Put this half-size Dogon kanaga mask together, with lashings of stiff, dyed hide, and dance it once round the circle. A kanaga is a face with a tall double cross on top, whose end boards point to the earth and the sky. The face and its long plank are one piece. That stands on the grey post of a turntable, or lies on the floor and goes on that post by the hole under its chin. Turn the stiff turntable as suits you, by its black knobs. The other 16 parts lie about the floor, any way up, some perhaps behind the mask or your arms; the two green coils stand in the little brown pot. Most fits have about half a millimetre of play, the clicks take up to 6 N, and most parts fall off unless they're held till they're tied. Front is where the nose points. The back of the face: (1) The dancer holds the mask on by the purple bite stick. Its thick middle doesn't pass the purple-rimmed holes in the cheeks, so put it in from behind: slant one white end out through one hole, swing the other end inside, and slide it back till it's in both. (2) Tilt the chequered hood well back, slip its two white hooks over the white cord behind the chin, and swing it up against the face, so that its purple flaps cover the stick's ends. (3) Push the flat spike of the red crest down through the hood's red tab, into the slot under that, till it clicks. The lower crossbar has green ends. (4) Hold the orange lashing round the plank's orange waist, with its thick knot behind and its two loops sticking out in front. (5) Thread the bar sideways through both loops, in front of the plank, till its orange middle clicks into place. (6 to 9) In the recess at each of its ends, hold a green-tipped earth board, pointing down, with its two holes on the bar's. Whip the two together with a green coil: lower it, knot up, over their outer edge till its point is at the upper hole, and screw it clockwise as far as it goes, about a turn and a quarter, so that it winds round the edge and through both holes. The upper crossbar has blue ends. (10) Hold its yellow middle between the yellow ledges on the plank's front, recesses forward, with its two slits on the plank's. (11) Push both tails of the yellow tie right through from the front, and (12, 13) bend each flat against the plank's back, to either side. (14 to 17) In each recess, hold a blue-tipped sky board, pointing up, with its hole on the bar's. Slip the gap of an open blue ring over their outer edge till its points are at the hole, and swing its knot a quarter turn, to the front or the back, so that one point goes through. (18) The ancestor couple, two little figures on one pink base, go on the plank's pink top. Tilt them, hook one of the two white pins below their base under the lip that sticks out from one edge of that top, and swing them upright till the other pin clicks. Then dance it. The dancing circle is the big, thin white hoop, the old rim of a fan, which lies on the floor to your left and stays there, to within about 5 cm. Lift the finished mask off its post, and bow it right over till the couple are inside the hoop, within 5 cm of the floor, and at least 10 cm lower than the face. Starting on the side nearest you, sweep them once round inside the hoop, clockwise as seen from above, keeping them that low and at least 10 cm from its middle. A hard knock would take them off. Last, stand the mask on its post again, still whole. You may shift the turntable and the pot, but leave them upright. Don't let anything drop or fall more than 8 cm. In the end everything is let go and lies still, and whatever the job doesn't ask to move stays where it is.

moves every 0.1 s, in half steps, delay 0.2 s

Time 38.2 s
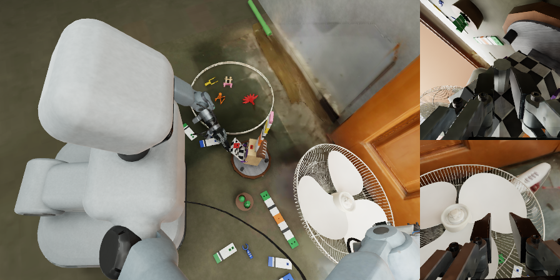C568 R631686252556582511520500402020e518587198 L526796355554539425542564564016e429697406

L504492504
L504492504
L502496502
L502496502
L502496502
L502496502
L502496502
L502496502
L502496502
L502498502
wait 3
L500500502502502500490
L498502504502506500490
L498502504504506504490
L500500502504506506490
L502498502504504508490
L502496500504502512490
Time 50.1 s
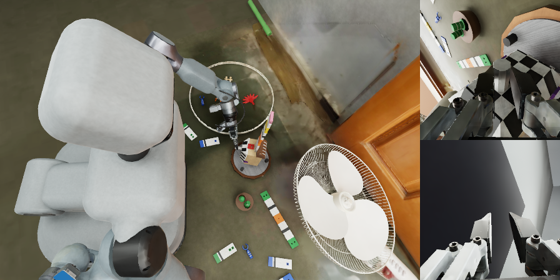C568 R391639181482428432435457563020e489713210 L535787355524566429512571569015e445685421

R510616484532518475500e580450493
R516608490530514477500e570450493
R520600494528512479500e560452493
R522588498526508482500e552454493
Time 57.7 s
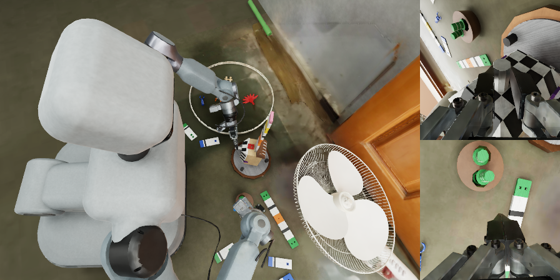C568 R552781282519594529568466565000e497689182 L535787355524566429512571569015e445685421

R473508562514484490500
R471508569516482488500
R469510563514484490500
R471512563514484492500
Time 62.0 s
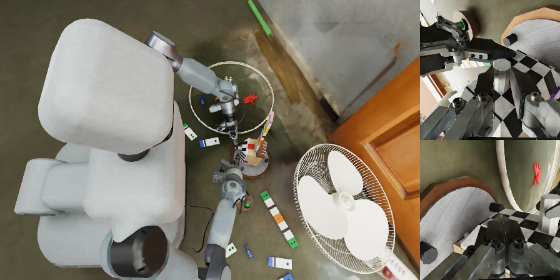C568 R538796353520560578512420559000e499712216 L535787355524566429512571569015e445685421

R506498500
R506498500
R506498500
R506498500
R506498500
R504498500
R504498500
R504498500
R504498500
R504498500
R504498500
R504498500
R504498500
L500500500500500500520
L500500500500500500520
L500500498500500500516
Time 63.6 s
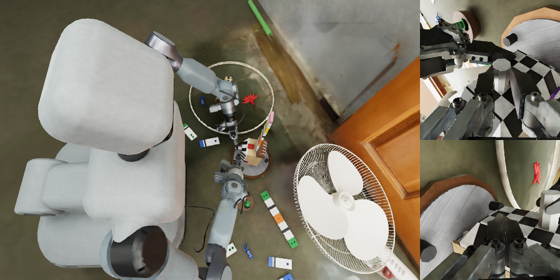C568 R539796353519560578512420559000e500712217 L535787355524566429512571569016e445685421

L500500498500500500505
hold
hold
hold
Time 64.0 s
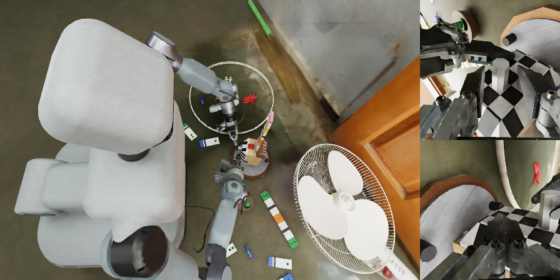C568 R539796353519560578512420559000e500712217 L535787355524566429512571570034e445685421

L496492506
L494486514
L487478528
L479470532e509434538
L469462545e511410546
L457462551
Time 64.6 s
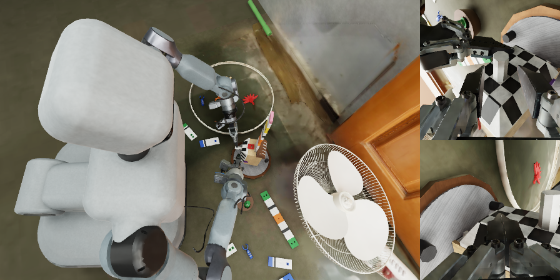C568 R539796353519560578512420559000e500712217 L534783359525565429512571569034e444680423

L468478527
L486496506
L494502496
L496502498
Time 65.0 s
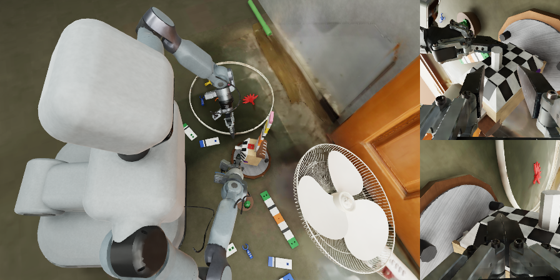C568 R539796353519560578512420559000e500712217 L530777367525566429513570570034e445666430

L496502498
L496502498
L496502500
L496502500
L496502500
L496502498
L496502498
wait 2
L502502502500498500500e500500500
L520502512502492500500e500502500
L545502529502484496500e500506498
L569500545504476492500e500510496
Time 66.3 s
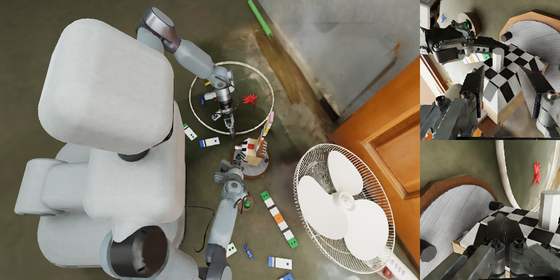C568 R539796353519560578512420559000e500712217 L530777366526566429512570570034e445666430

L587502566506468492500e502512496
L602498582504460492500e504516494
L610498604504454490500e504518494
L612498624506448492500e506520492
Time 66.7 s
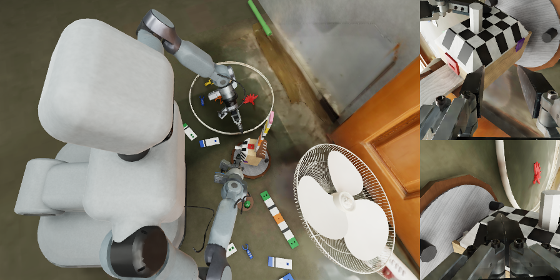C568 R539796353519560578512420559000e500712217 L544777376541566437500569573034e445668429

L607498644506442494500e506522492
L601496658502438494500e508524490
L583500675500432498500e510526490
L563504685498428502500e510526490
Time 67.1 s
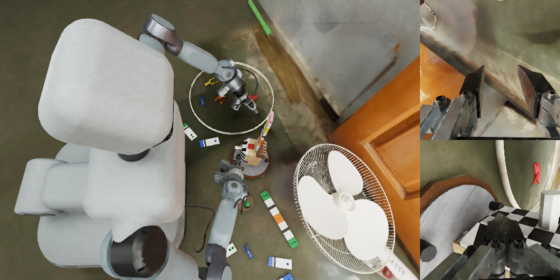C568 R539796353519560578512420559000e500712217 L566777402565565461475568569034e446673427

L539508685492426504500e512526488
L515516682488426506500e514528488
L491528672484424510500e514528488
L469536653476424512500e516528486
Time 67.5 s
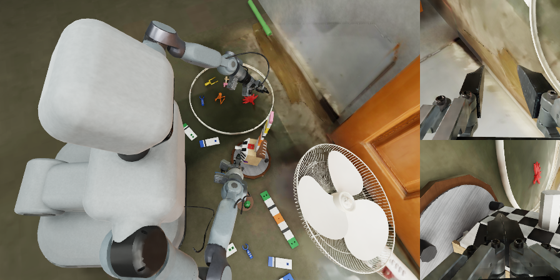C568 R539796353519560578512420559000e500712217 L577779438575566496442569543034e448678425

L452544625470428515500e516526486
L440552599466430515500e518526486
L435554567462434515500e518524486
L435558535458438515500e518524486
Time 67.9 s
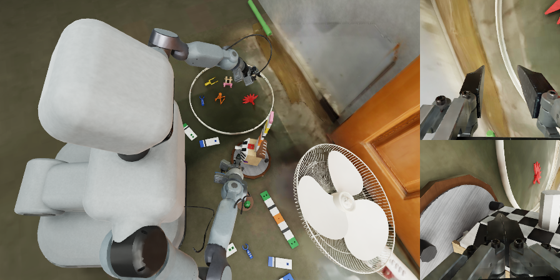C568 R539796353519560578512420559000e500712217 L569788466562576521424565491034e451684422

L442552509454442513500e520522486
L452548485452448509500e518520488
L461540469454454507500e518518488
L471532457456460507500e518516488
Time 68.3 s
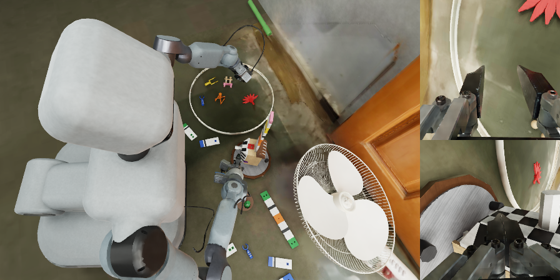C568 R539796353519560578512420559000e500712217 L556801470544588517433544440034e455689419

L485520450456466505500e518514490
L495510450460472501500e516512492
L501504458468476499500e512510492
L501502464474480500500e510508494
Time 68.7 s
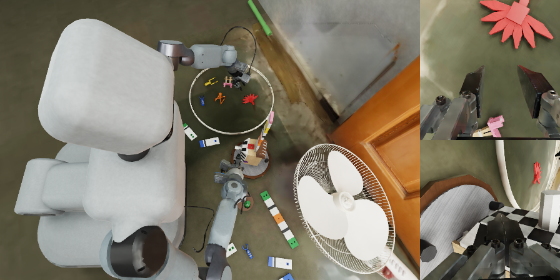C568 R539796353519560578512420559000e500712217 L551807459538593497452516414034e458692417

L505498472480486500500e510506496
L506496488488492498500e508504498
L504498498e506502498
L504498502
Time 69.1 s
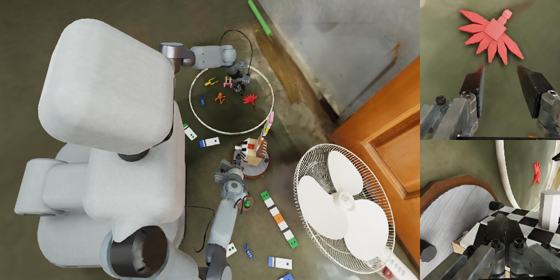C568 R539796353519560578512420559000e500712217 L550808452538591485463500407034e459693416

L506498502
L504498502
hold
hold
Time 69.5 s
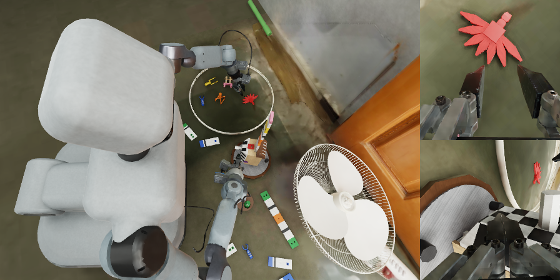C568 R539796353519560578512420559000e500712217 L551808452539591484464499407034e460694415

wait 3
L504504500
L504510500
L504514500
L502516502
L504514502
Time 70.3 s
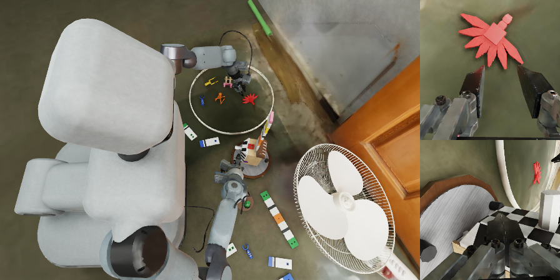C568 R539796353519560578512420559000e500712217 L552809452540590484464499407034e461694415

L504514500
L504514500
L504516500
L504514502
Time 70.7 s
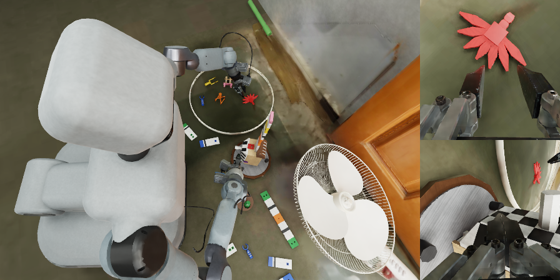C568 R539796353519560578512420559000e500712217 L553811452540590484464499407034e464695414

L502514502
L502514502
L502516500
L502516500
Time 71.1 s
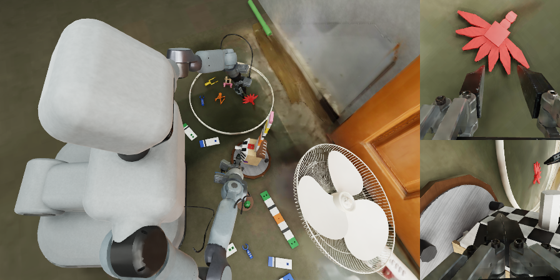C568 R539796353519560578512420559000e500712217 L553814452540590484464499407034e468697412

L502514502
L502514504
L502512502
L500512502
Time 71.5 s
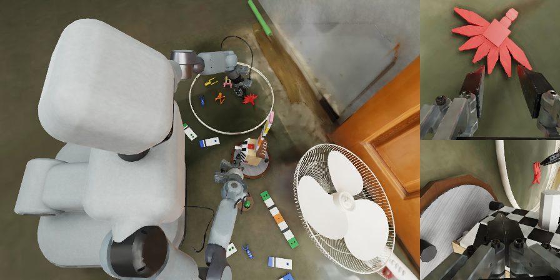C568 R539796353519560578512420559000e500712217 L554817451540590484464499407034e471697411

L498514502
L498516502
L498512502
L498508504
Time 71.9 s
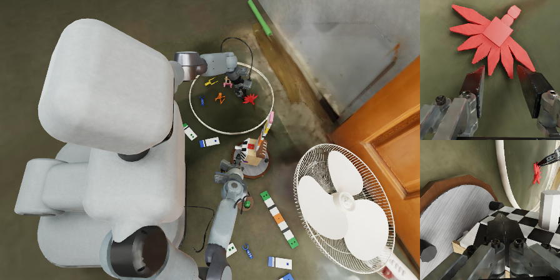C568 R539796353519560578512420559000e500712217 L554820451540590484464499407034e475698409

L500506504
L500504502
hold
hold
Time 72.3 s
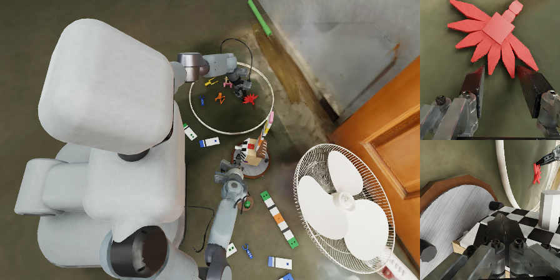C568 R539796353519560578512420559000e500712217 L554821451540590484465499406034e478698408

hold
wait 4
L498500500500500502465
L498500500500500502465
L500500500500500500474
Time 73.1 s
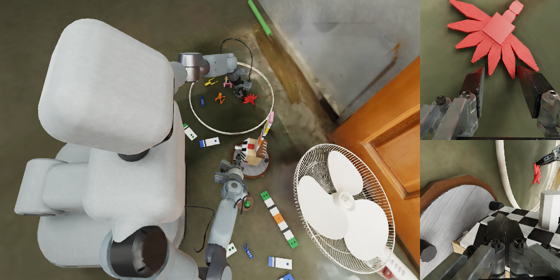C568 R539796353519560578512420559000e500712217 L554822451539591484465499407030e478698408

L500500500500500500474
L500500498500500500474
L498484500
L498468500
L492438504
L490416500
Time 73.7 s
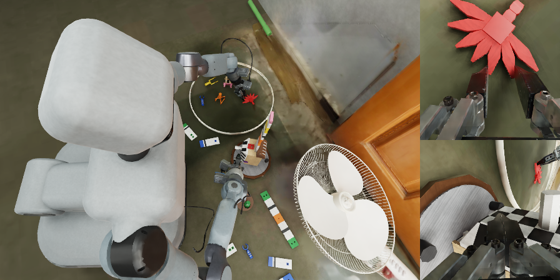C568 R539796353519560578512420559000e500712217 L554820452539591485465499406026e475698410

L494442498
L504480490
L502502486
L498502494
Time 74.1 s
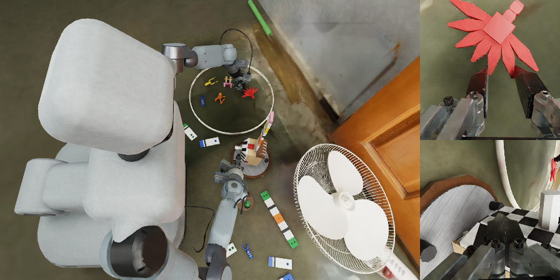C568 R539796353519560578512420559000e500712217 L552808454539591485465500406026e462694415

hold
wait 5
L496472480510512494490
L491444462520522486490
L489434448524528484490
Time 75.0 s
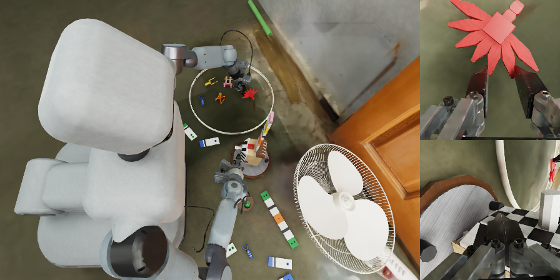C568 R539796353519560578512420559000e500712217 L552807452540591486464501407026e459693416

L491436440522530484490
L489440440522530484490
L489442444522528484490
L487446444522528484490
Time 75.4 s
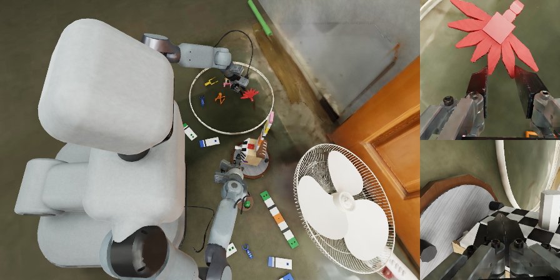C568 R539796353519560578512420559000e500712217 L549795444548587493449521416026e441685420

L489446446522528484490
L489450446522528484490
L489452446522528484490
L487456446522526484490
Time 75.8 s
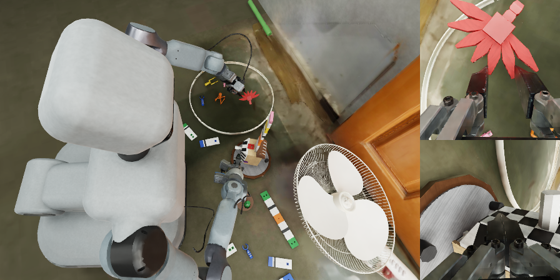C568 R539796353519560578512420559000e500712217 L547784434557582497438541433026e429675422

L489456446522526484490
L491460446520526484490
L491462446520526484490
L489464448522526484490
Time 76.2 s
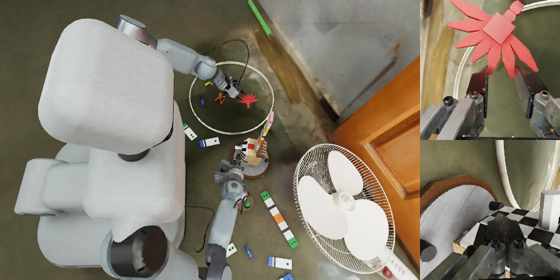C568 R539796353519560578512420559000e500712217 L545775424567575499433558454026e421667421

L491466446522526484490
L491470448520526486490
L493470448520526486490
L493472450522526484490
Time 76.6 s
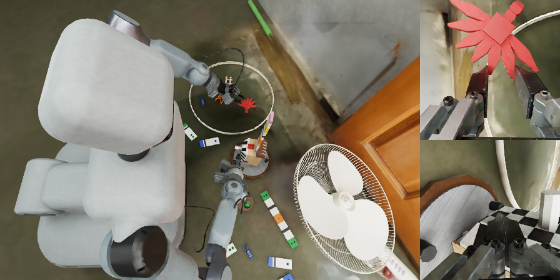C568 R539796353519560578512420559000e500712217 L543768414575566497435572477026e416662421

L495474448522526484490
L493480448520524486490
L495480448520524484490
L497482446522526484490
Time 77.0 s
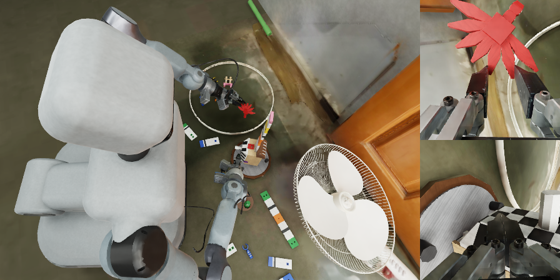C568 R539796353519560578512420559000e500712217 L542762405581558492442582502026e414659421

L497484446522526486490
L499482448522526484490
L499484448522526484490
L501488446522526486490
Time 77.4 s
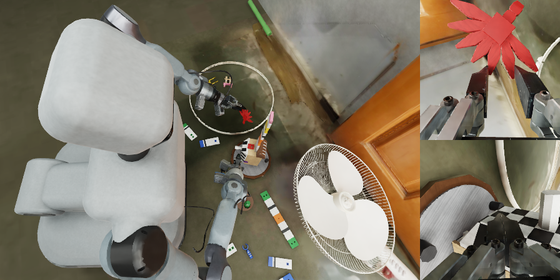C568 R539796353519560578512420559000e500712217 L542757394586549486455586526026e415657422

L507484446520526484490
L509484446520526484490
L509488448522524484490
L513488446522524484490
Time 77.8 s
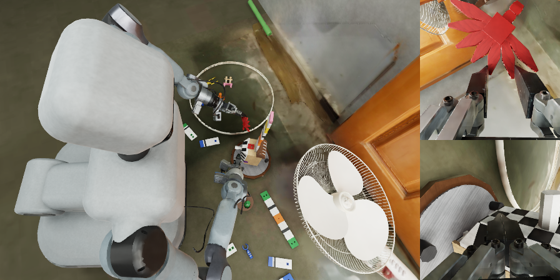C568 R539796353519560578512420559000e500712217 L542754383588542476472584547026e418657423

L513490446522526484490
L515490450520524484490
L513494460518520488490
L511496468514516490490
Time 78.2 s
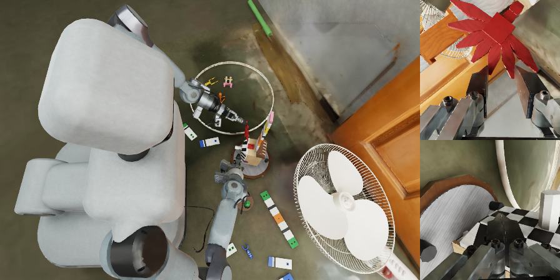C568 R539796353519560578512420559000e500712217 L544752372587536467493577564026e423659425

L508498484508508494490
L506500488506506496490
L506498484508508496490
L508498486508508494490
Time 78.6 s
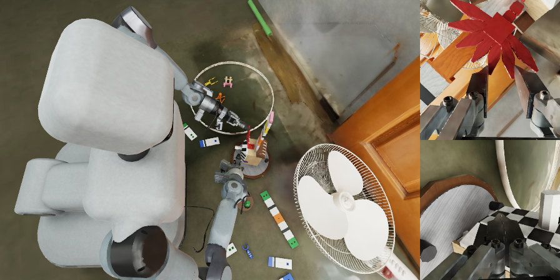C568 R539796353519560578512420559000e500712217 L546751366586534461504571570026e426661426

L508498486506508494490
L506498486506506496490
L506498488506506496490
L506498486504506496490
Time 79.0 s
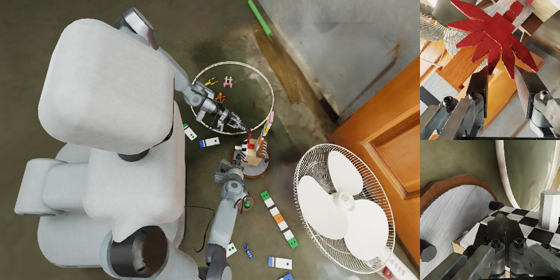C568 R539796353519560578512420559000e500712217 L547751363585533458510567573026e427663426

L506498490504504496490
L502500496
hold
hold
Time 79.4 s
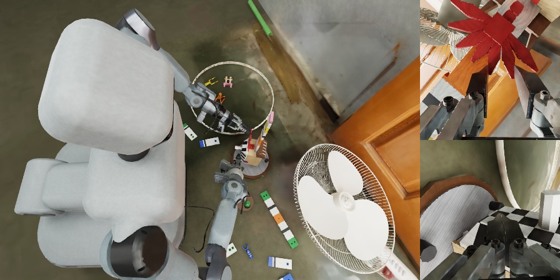C568 R539796353519560578512420559000e500712217 L548750361584532457514565575026e428664426

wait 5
L510508498500500502490
L518516496
L520518494500502502490
L520520496
L516518498502500502490
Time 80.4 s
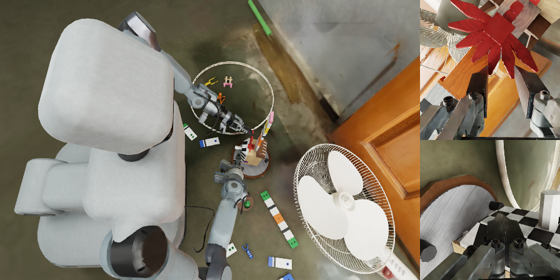C568 R539796353519560578512420559000e500712217 L550752360584533456514565575026e428667425

L510518498
L504514498
L500514500
L498514500
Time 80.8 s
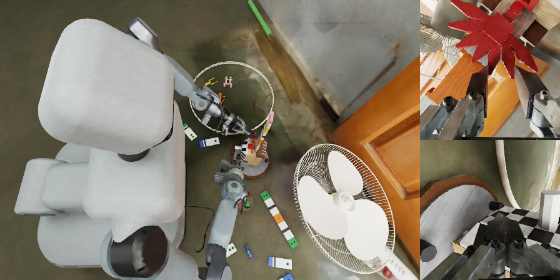C568 R539796353519560578512420559000e500712217 L553756359583534457513564575026e429671424

L498514500
L500514500
L498516498
L498516500
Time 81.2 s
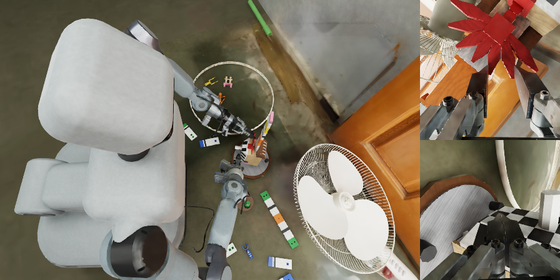C568 R539796353519560578512420559000e500712217 L553758359584534457513564575026e429673422

L498516500
L498518500
L496522502
L496522502
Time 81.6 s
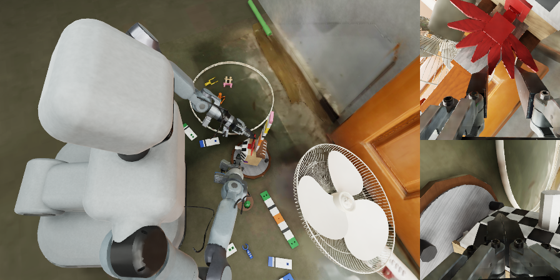C568 R539796353519560578512420559000e500712217 L553760359584533456514565575026e429676421

L496522502
L496516502
L496508502
L496508502
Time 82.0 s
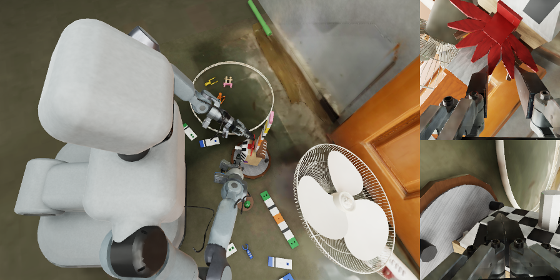C568 R539796353519560578512420559000e500712217 L553763359584533456514565575026e429678420

L496508502
L496508502
L496508502
L496508502
L496508502
L496506502
L496504502
L496502502
L496500502
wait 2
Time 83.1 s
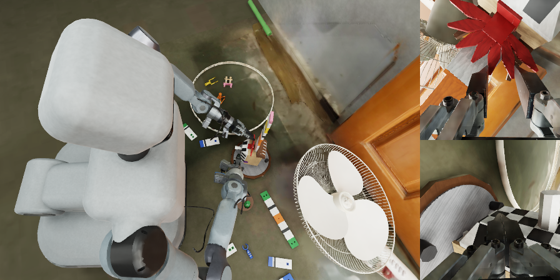C568 R539796353519560578512420559000e500712217 L553763359584533456514564575026e429678420

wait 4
L498502500500500502514
L498502500500500502509
L498500500500500500507
hold
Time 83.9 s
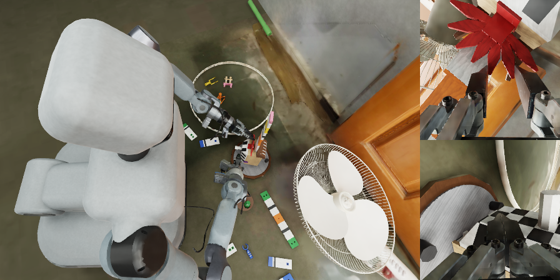C568 R539796353519560578512420559000e500712217 L553763359583534457513564575030e429677420

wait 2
L488494506
L476490512
L466488515
L466486515
